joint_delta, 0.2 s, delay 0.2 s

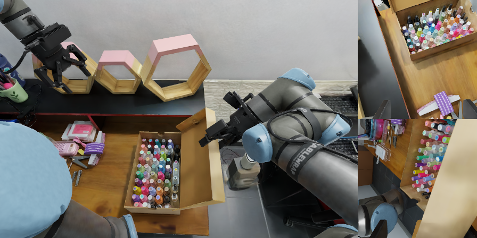R joints -66 -80 -124 -65 139 3, 329 -85 292, -27 69 -67, 24 -62 -74, 88. L joints -62 -96 -77 -112 76 139, 498 342 402, -13 -35 -93, -94 34 0, 87. Camera 71 -2 791, 59 2 -80, 2 -100 -1

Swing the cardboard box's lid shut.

R711477578612347795499 L500500500500500500501
